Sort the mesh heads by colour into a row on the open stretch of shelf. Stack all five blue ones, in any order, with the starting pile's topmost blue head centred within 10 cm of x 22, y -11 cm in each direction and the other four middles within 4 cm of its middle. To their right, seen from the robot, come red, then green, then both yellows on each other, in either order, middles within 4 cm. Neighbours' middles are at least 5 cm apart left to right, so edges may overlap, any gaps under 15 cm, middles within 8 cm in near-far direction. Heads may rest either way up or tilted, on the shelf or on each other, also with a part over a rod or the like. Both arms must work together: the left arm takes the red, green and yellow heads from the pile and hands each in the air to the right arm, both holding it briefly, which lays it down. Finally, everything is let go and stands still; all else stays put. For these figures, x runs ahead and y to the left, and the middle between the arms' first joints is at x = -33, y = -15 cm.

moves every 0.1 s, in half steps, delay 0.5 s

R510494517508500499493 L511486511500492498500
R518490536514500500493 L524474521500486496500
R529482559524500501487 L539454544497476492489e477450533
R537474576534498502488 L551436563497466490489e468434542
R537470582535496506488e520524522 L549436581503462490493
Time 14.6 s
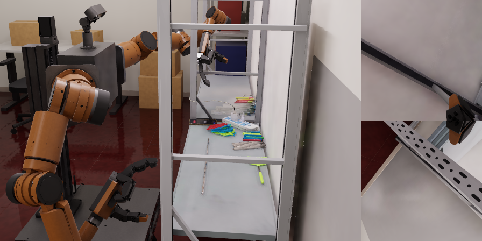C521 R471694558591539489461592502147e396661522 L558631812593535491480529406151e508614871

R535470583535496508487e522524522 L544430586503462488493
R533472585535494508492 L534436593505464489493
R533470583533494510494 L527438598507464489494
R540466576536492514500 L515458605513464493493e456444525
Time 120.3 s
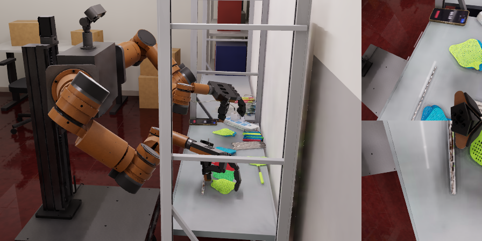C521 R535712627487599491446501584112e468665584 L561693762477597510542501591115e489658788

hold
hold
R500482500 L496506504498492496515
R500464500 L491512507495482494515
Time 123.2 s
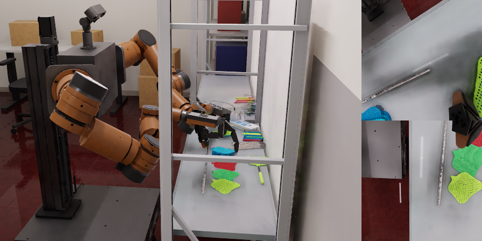C521 R534684651501600500431500573112e471660593 L553716775496599484482515597130e481654775

hold
hold
hold
hold
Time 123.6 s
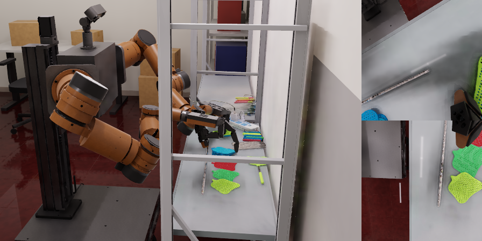C521 R534684651501600500431500573112e471660593 L552716775496599486482513597105e481652774

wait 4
L498492500
L498484500500502500500
L500476500
L500468500
L502482502
L502498502
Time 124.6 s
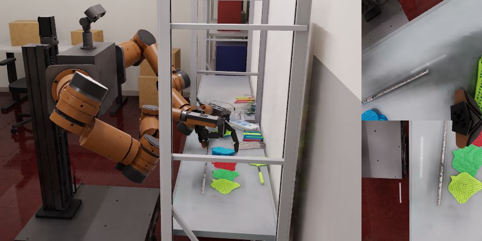C521 R534684651501600500431500573112e471660593 L552715775496599486482513598107e481652774

hold
hold
L498504500499498508523
L496510500496496515523
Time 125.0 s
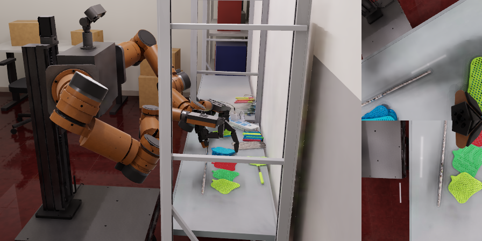C521 R534684651501600500431500573112e471660593 L552710775496599486483513598107e482655776

L500516500495498507506
L502524500
L498522500
L498514500
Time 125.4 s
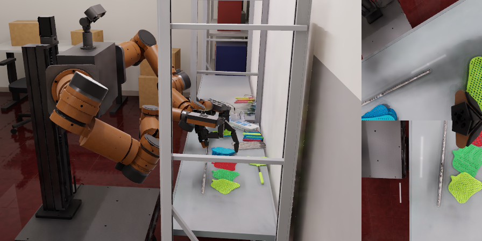C521 R534684651501600500431500573112e471660593 L552711775493599486482513598123e482654776

L500506502504502500500
L502500502508502499500
L500500500506502499494e502472482
L498498500504502502494
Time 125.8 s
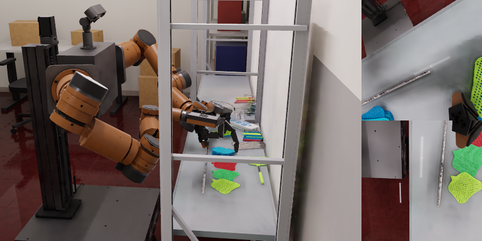C521 R534684651501600500431500573112e471660593 L552715775491598484481514597130e483652774

L500500500500500500500
L500500500500500500500
hold
hold
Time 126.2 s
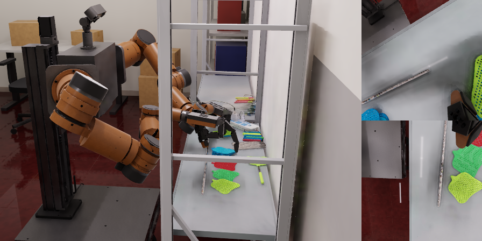C521 R534684651501600500431500573112e471660593 L552716775492599487482511598123e482649772

hold
hold
L498500498
L496500498
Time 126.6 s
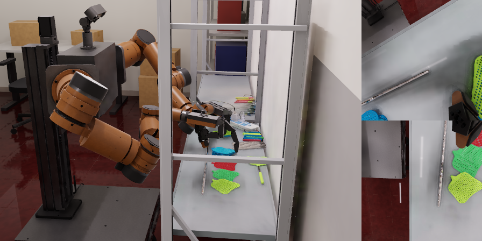C521 R534684651501600500431500573112e471660593 L553715775492599488482510598123e482648771

L498500498498500500490
L500500500498500500490
Le502492496
Le501488492
L502496500e495494490
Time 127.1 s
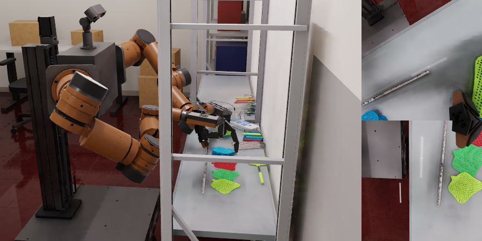C521 R534684651501600500431500573112e471660593 L552715775491599488482510598123e482648771

Le495496490
Le497496492
L490498503502502502500e495520509
L478498504503504506500e490536521
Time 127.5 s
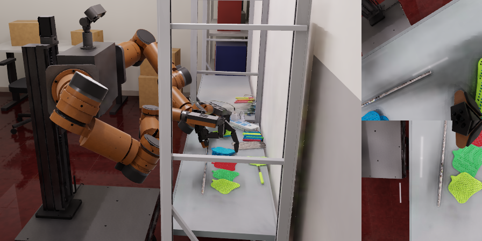C521 R534684651501600500431500573112e471660593 L552716775491599487482511598114e483649772

L470502503504504514500
L466498502506506519500
L466494502506506521500
L466496502504506520500
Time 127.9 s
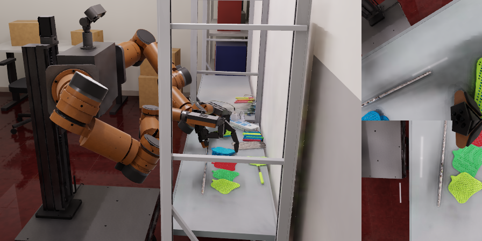C521 R534684651501600500431500573112e471660593 L551715775490599488483510598114e482650773

L464498500501506510500
L464500500500506502500
L462502502502508502500
L462502502500508500500
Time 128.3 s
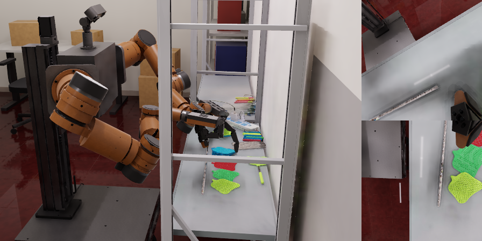C521 R534684651501600500431500573112e471660593 L543714776476597493486504599114e481656777

L462502500500506500500
L462504500500506500500
L462502498500508500500
L460502500500508500500
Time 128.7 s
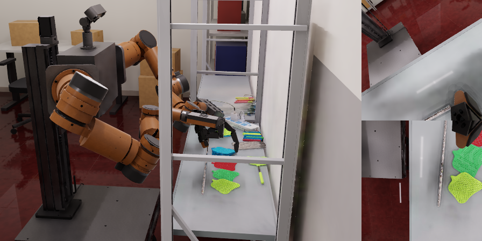C521 R534684651501600500431500573112e471660593 L535714776471595496491502600113e478661781

L462502498500506500500
L462502498500506502500
L459502496500508502500
L461502496500508500500e462520506
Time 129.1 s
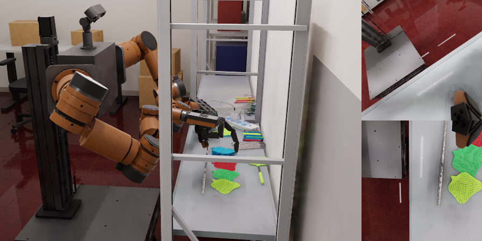C521 R534684651501600500431500573112e471660593 L527714776471596497496502600113e474668786

L461502496500506500500e458520505
L460504498500506500500
L470502497500506500500
L475502497
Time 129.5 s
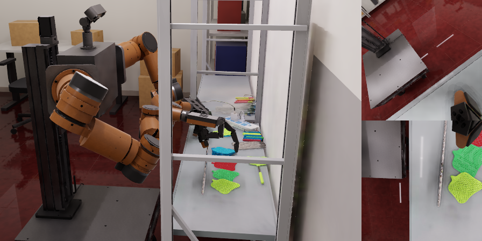C521 R534684651501600500431500573112e471660593 L518714776470595498501502600113e469672789

L488502497
L498502496e486502498
Le488502497
hold
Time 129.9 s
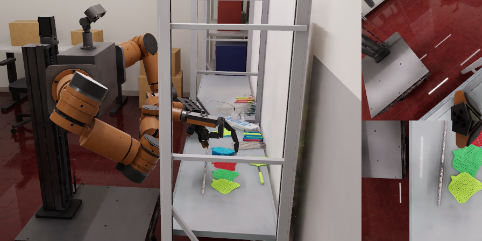C521 R534684651501600500431500573112e471660593 L510714776471596499505502600113e462675790

hold
hold
hold
hold
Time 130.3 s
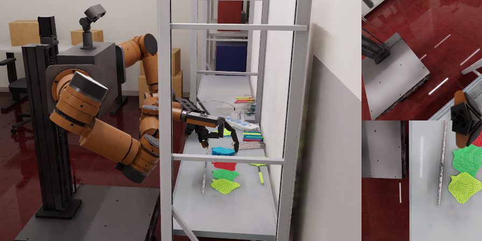C521 R534684651501600500431500573112e471660593 L509714776471596499505502600113e461676790

L510480499500500500514
L518460498500500498514
L558464498495490492500
L594474498493482489500
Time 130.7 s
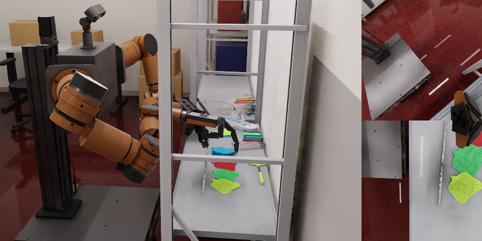C521 R534684651501600500431500573112e471660593 L509714776471596500505502600114e462675789

L606488498493482487500e537464466
L610500498492480485500e538458462
L606506498493478487500
L606506498493480487500
L572524500497488492500
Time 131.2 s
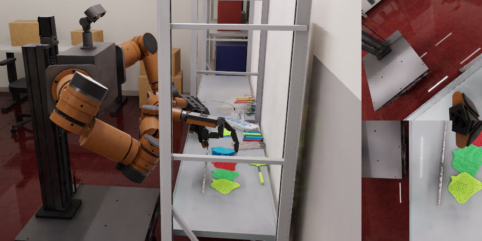C521 R534684651501600500431500573112e471660593 L521707775475597495498505600127e468671786

L540538500500494498500
L518528498
L504514498
L500508500
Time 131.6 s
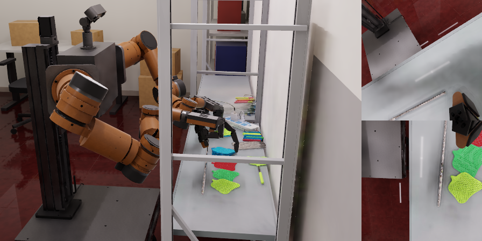C521 R534684651501600500431500573112e471660593 L546709775489598486484512598127e477660778

hold
hold
hold
hold
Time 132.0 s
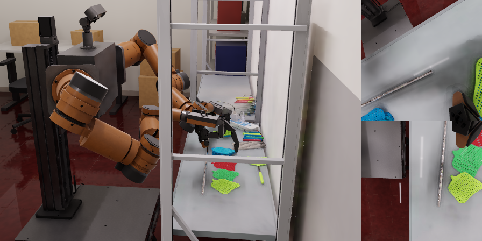C521 R534684651501600500431500573112e471660593 L552715775490598485481513597127e481651772

L502502502502500500492
L506502501506500497492
L504500500504500498488
L498500498502500502490e503480488
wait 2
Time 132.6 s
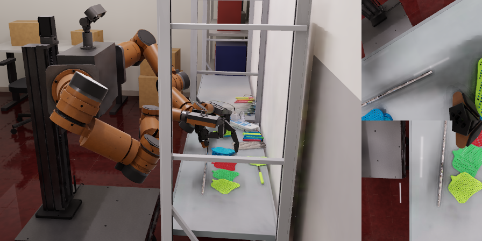C521 R534684651501600500431500573112e471660593 L552716775491599487481511598120e481648771

Le498508502
Le496510504
hold
L500500500502500500500
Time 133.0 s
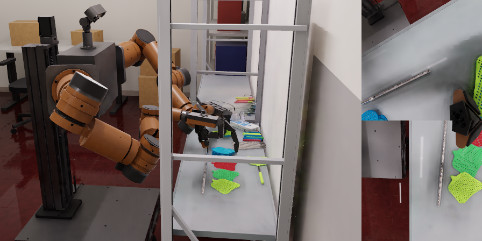C521 R534684651501600500431500573112e471660593 L552716775491599488481510598109e482644768

L500498500504500498500
L500498498506500499495
L500500498506500499495
hold
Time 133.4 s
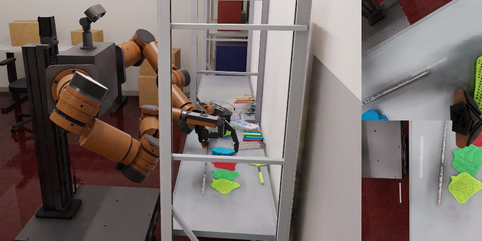C521 R534684651501600500431500573112e471660593 L552716775491599488481510598109e482644768

L498502496504500502500
hold
L498504496
L498504498
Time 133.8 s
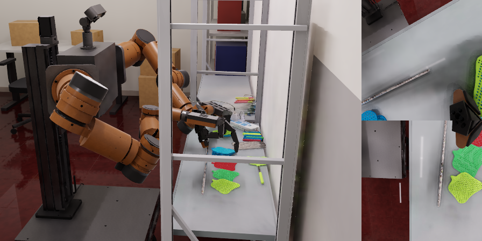C521 R534684651501600500431500573112e471660593 L553715775493599491482507598104e482642766

hold
hold
hold
hold
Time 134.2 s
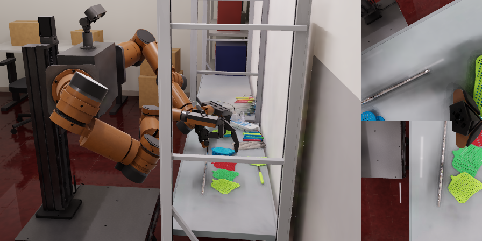C521 R534684651501600500431500573112e471660593 L552715775492599493482506598104e483641765

hold
hold
hold
L500498500
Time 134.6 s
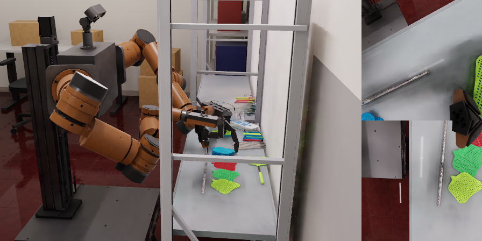C521 R534684651501600500431500573112e471660593 L552715775492599493482506598104e483640765

L500494498
L500490498
L498488500e522458500
L496484500e530438497
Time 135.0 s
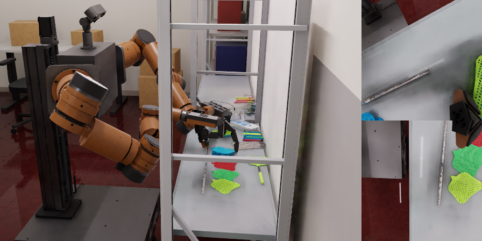C521 R534684651501600500431500573112e471660593 L552715775492599493482505598104e483640765

L498476502
L496478500
L494474501
L496484500
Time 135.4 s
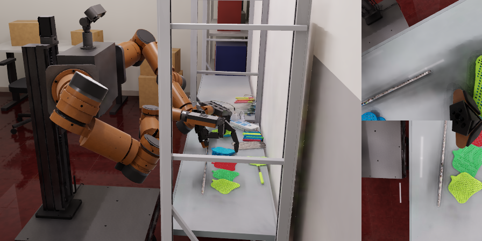C521 R534684651501600500431500573112e471660593 L551714775492599493481506598104e484637764

L502494500
hold
hold
hold
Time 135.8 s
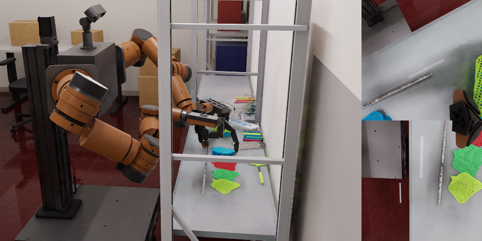C521 R534684651501600500431500573112e471660593 L550709775492599493482505598104e488627764

L502498502e500502500
L508494503500498496500e498506500
L519488506501496492500e498512502
L525482509503496492500e498518504
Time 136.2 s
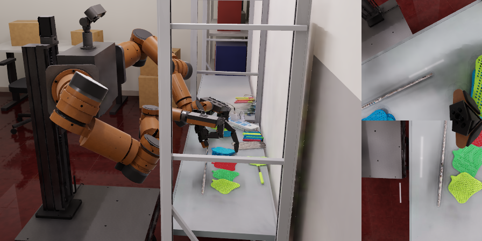C521 R534684651501600500431500573112e471660593 L550709775492599493482505598104e488625763

L531478511501496490500e494520505
L500500500500500500500
L500500500500500500500
L510494503
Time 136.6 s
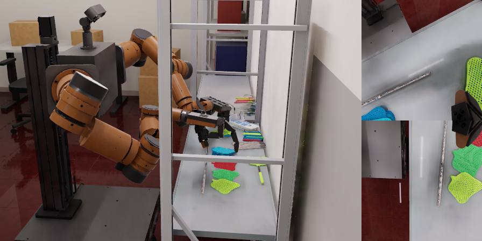C521 R534684651501600500431500573112e471660593 L553707775496600493481506598104e488626763

hold
hold
hold
hold
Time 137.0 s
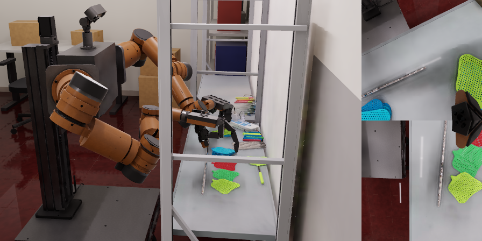C521 R534684651501600500431500573112e471660593 L556705777499600494479506598104e487629764

L502500502e500500500
L508498503e498508502
L517498504502502498500e496522504
L523498508504504496500e495532509
L525496507504504498500e493540513
L527494505504506498500e490548515
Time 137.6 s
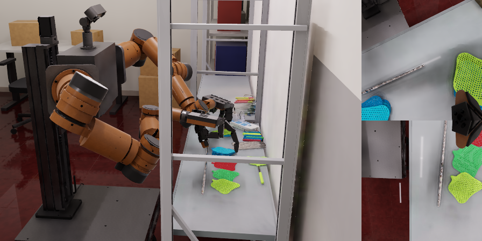C521 R534684651501600500431500573112e471660593 L556705777499600494479506598104e487631765

L524494501504508496500e488550517
L520492496504512496500e484556522
L511492493502514498500e481560526
L508486485502516498500e479556526
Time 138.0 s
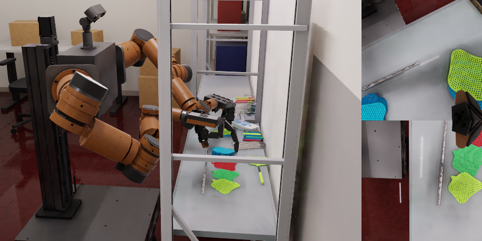C521 R534684651501600500431500573112e471660593 L561704778501600496481504598104e486636766

L500490480502518500500e477552525
L491492477502520500500e475552529
L481492476502520500500e473552531
L477492474502520502500e473546529
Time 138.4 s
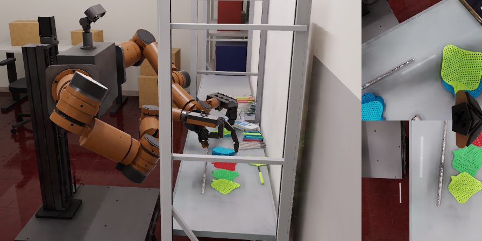C521 R534684651501600500431500573112e471660593 L565701777503600498490502599104e482648771

L473496475500520502500e475540527
L473496477500518502500e477536527
L476498483500516502500e480526520
L480498486498512502500e486520516
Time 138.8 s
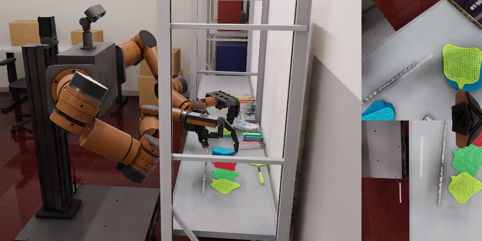C521 R534684651501600500431500573112e471660593 L562698772502600500507500600104e477660777

L487500491e493510509
L496500496e498502502
hold
hold
